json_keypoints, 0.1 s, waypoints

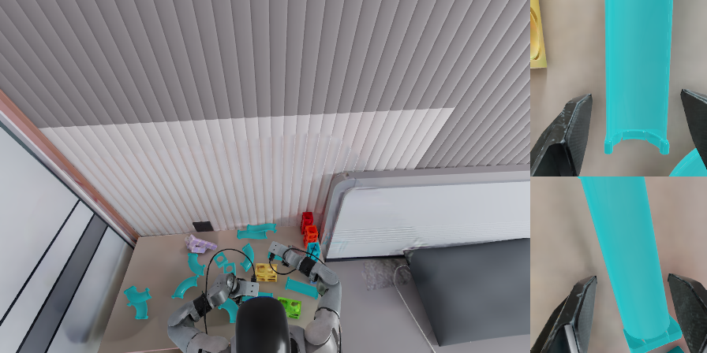R 357 -114 20, 32 10 -94, 81 -54 22, 49. L 215 68 22, -9 -39 -92, -98 22 0, 59. Camera -47 -11 1051, 66 -4 -75, -10 -99 -3
{"right": {"points": [318.9, -126.1, 132.8, 329.4, -94.8, 12.4, 385.5, -132.4, 27.4]}, "left": {"points": [226.4, 114.7, 131.5, 176.8, 76.4, 21.8, 254.1, 58.9, 21.6]}}

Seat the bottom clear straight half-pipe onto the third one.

{"right": {"points": [319.9, -126.6, 134.0, 331.1, -95.6, 13.4, 387.7, -132.8, 29.2]}, "left": {"points": [226.8, 115.6, 131.4, 176.2, 75.9, 22.4, 254.6, 58.6, 21.9]}}
